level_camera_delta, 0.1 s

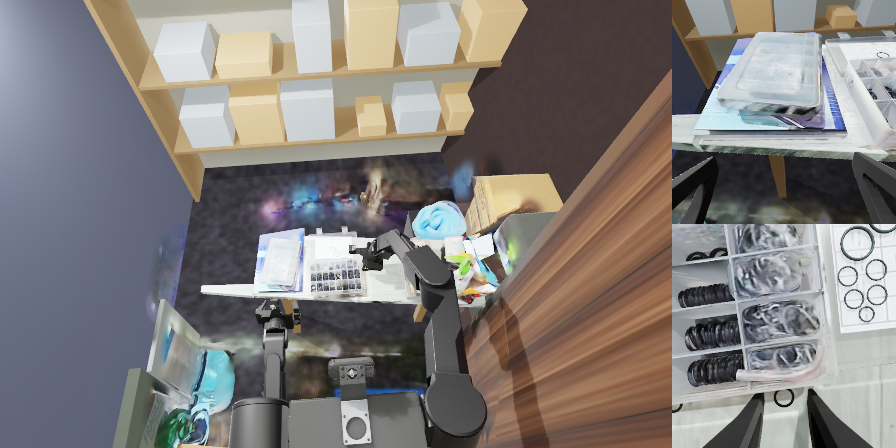R 73 1315 675, -39 92 3, 9 1 100, 31. L -234 1275 509, -5 39 92, 100 1 5, 99. Camera 1335, -2 83 55, 100 3 0

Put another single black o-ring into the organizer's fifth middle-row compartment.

R500501500500500500501
